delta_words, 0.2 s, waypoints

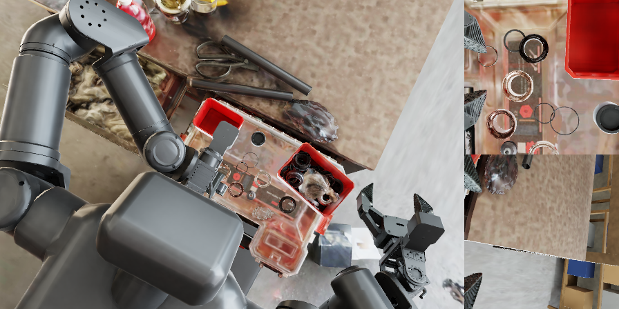R 368 878 55, 21 58 78, 97 -2 -25, 95. L -63 1017 69, -1 100 0, 87 1 -49, 49. Camera 1061, 0 99 14, 100 0 0

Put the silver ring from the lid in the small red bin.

L left 5 near 1 cw 1 open 1
